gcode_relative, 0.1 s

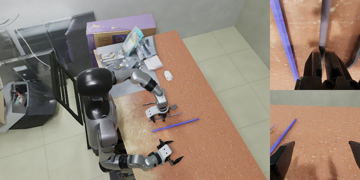R 307 -206 109, 93 26 -28, 26 -97 -4, 81. L 319 16 29, 14 -1 -99, -2 100 -1, 7. Camera 13 -546 1262, 13 53 -84, 97 -24 0

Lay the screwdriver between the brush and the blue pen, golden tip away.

T2 G91 G1 X-0.1 Y0.2 Z-2.8 A0.0 B0.0 C0.0 S0.0
